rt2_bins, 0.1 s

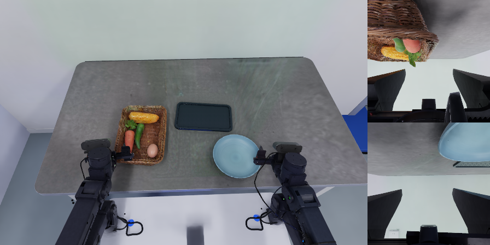R 231 -311 105, 90 -4 -43, 5 100 1, 76. L 258 298 116, 88 5 -48, -5 100 1, 76. Camera -163 44 877, 56 -2 -83, -4 -100 0

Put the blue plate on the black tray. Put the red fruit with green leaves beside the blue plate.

0 122 129 123 150 153 127 91 137 123 127 127 158 127 89
